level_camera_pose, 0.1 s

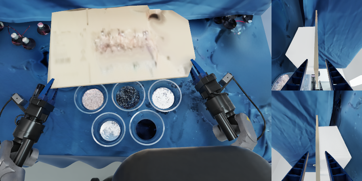R 220 760 343, -45 -1 89, 0 100 1, 39. L -313 761 263, 34 0 94, 0 -100 0, 43. Camera 899, 0 96 30, 100 0 0
R555690336455499589500600501039 L422690316534500594500400500043

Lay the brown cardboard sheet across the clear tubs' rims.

R554690338454500589500600500032 L423690318535500594500400500032
